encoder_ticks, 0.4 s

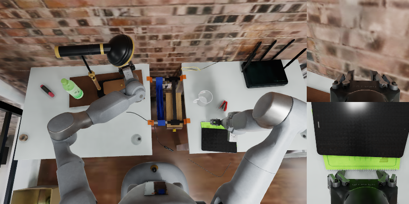R joints -129 -67 17 108 -23 -9 3, 393 -401 11, 25 -2 -97, 7 100 0, 82. L joints -2 -62 63 -76 -101 -9 -66, 758 159 165, 86 26 -44, 32 -95 6, 41. Camera 168 5 1148, 31 -1 -95, -4 -100 0
582,1283,2244,3272,1786,1951,2084,82,2028,1341,2765,1179,896,1942,1299,41

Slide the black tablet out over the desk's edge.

583,1283,2220,3319,1748,1911,2088,81,2028,1341,2765,1179,896,1942,1299,42
